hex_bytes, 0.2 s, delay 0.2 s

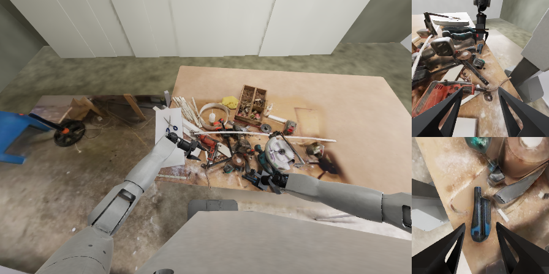R 316 913 133, -34 92 17, 44 0 90, 59. L -36 795 269, 82 47 -33, -37 0 -93, 68. Base. Camera 949, -1 90 44, 100 1 0

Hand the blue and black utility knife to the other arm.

7DA7F184E8067FE7F056B8008008008008008003BE800800800
